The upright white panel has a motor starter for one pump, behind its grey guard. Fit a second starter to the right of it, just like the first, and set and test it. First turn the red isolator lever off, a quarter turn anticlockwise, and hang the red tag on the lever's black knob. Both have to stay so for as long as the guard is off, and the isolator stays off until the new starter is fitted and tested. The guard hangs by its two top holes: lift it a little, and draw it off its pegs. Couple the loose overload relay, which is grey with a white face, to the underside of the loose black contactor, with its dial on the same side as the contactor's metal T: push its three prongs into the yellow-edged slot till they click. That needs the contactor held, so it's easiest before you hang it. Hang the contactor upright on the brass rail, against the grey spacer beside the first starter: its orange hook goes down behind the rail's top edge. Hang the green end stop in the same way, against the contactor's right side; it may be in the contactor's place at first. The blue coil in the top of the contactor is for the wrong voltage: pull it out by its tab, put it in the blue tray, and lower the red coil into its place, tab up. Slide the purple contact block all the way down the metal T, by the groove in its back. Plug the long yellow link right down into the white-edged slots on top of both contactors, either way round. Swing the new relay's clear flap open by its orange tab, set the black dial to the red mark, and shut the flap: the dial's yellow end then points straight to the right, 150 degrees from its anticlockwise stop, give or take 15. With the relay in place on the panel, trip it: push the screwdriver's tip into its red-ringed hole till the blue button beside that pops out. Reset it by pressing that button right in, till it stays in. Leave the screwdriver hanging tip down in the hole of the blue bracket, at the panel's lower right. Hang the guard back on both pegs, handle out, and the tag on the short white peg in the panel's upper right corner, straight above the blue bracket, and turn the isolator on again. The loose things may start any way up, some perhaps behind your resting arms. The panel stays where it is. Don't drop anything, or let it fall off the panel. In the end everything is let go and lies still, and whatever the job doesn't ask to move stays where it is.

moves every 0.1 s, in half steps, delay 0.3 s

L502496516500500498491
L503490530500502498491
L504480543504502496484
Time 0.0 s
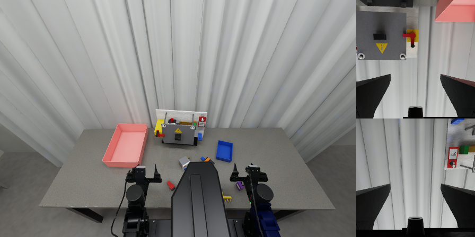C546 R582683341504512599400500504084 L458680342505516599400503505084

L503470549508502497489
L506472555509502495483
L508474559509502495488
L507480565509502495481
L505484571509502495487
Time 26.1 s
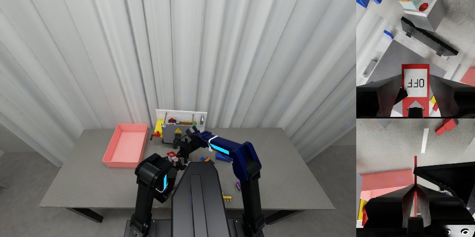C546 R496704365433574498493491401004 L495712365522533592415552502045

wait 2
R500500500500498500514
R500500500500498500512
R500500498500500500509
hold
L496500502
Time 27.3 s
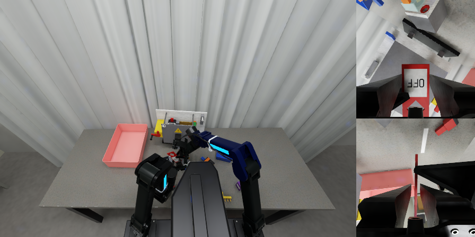C546 R495704364433574497493491401014 L496712365524533591415552503045

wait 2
R514484501
R528470503
R546456503502502498500
R556452502506502499500
R556454500506504499500
R561464496510508497500
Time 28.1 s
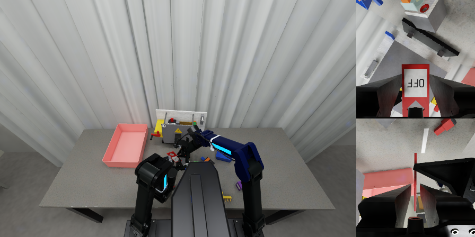C546 R500699365433574499492491401014 L496712365523533591415552503045

R569472497515514495500
R572470501519518494500
R550478507517512496500
R548480507515512495500
R560478504517516496500
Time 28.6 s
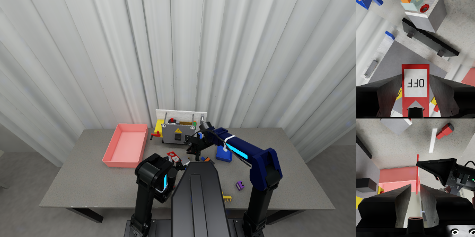C546 R515689364434575511483500401014 L496712365523533591415552503045

R574468506521520494500
R548478507517514496500
R546480505515512495500
R558478502515516495500
R548478505513514495500
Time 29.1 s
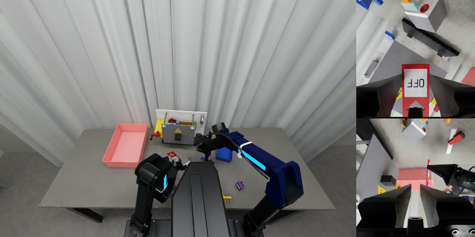C546 R528683365439574528472513405014 L496712365523533591415553503045

R531484507511510495500 L483502510501500506500
R526492503506506497500 L466504523503500512500
R522492504506506497500 L450504533506504519500
R512496505 L446502539508506521500
R504500502 L446502539508508523500
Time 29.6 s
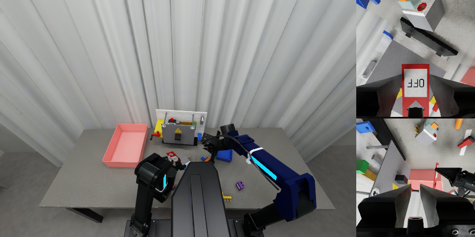C546 R537679364443572539464521409014 L491712368520533592413549502045

L446502539508508525500
L444502540508508525500
L442502540509508525500
L465502527506508519500
L467500527506506519500
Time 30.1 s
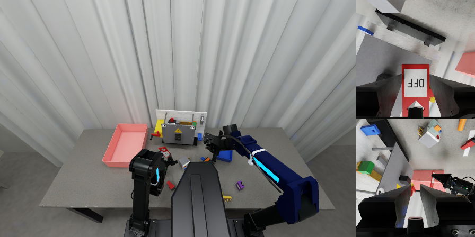C546 R538679365444572541463522410014 L475714378516532593406533505045

L456502534508506521500
L442506536508504525500
L461504526504506519500
L474500521504508517500
L476504520503506514500
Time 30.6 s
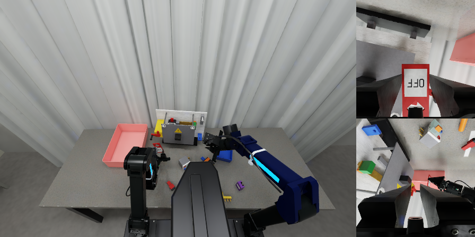C546 R538679365445572541463523410014 L464714385513529595402520507045

L474506517503504514500
L480504514503504512500
L485504511501504510500
L489502509501504508500
L491504509501504506500
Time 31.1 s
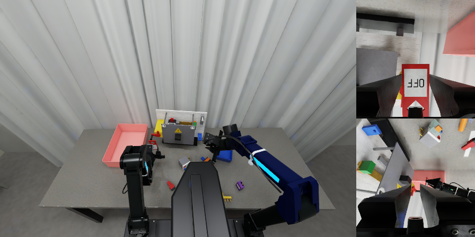C546 R538679365445572541463523410014 L457714390511527595401509509045

L491504507501504506500
L491502507501504506500
L491502507501504506500
L495504506
hold
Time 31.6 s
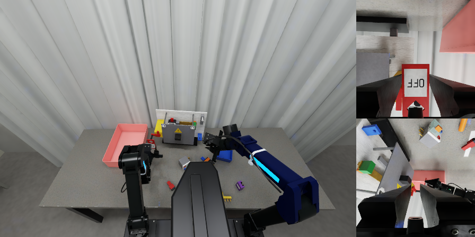C546 R538679365445572541463523410014 L453715393510526596401503510045

L504502498
L504502498
L504502498
hold
hold
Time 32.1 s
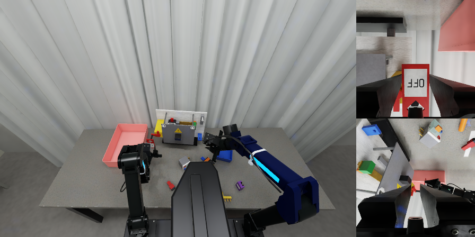C546 R538679365445572541463523410014 L453715393511527596401502510045

hold
hold
L501500512
L502500524502502502500
L503500528
L506502523
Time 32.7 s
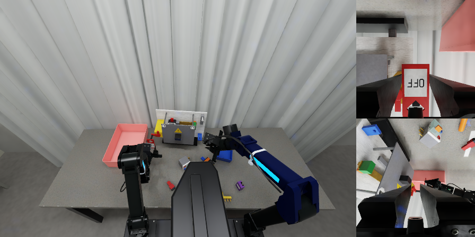C546 R538679365445572541463523410014 L453715395512526596401502511045

L506502519
L504504517
L503504512
L501508508
L502514504
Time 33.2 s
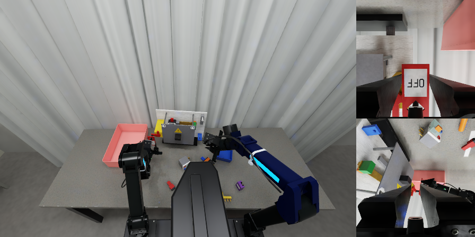C546 R538679365445572541463523410014 L454715399513526596401501513045

L502514502
L500506502500498500522
L500502502500500500522
L502502500500500500515
L502502500
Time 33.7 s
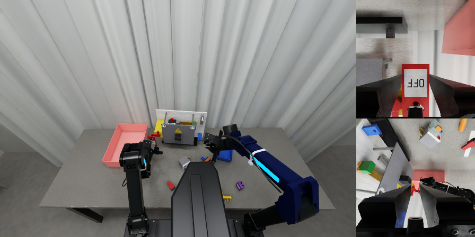C546 R538679365445572541463523410014 L454717400513526596401501513058

hold
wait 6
L496494481
L494490461
L500478444
L507468436
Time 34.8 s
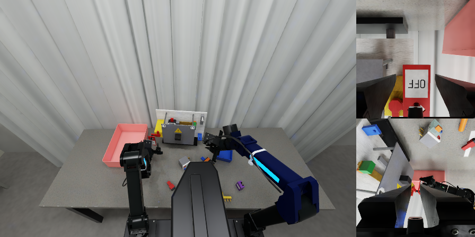C546 R538679365445572541463523410014 L454718398512528595401502513066

L509472453
L533472473
L558470484500500500500
L567468489
L563472494498498498494
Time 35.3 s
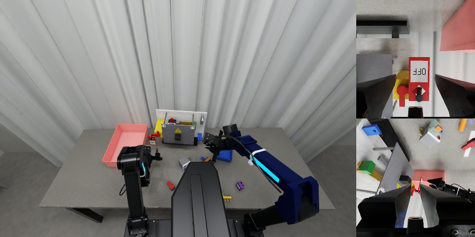C546 R538679365445572541463523410014 L457713387512527595401501513066

L560476500498496498494
L564474503
L546482501
L544480504498496496500
L551474509498496496500
